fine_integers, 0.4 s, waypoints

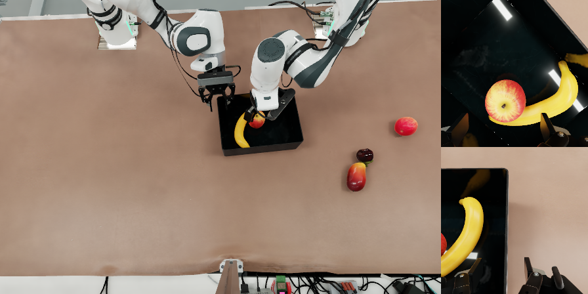R 417 -19 88, 60 8 -80, 14 -99 0, 58. L 442 131 113, 2 -1 -100, 81 -59 2, 90. Camera 889 57 1028, -31 -6 -95, -5 100 -5
41664,-1923,8779,-29302,-2101,-9864,5753,44189,13112,11260,27842,14152,184,8960

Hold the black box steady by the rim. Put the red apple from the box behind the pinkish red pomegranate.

41669,-2033,8971,-29280,-2101,-9918,5764,44101,13040,5162,27389,15428,-25,8960
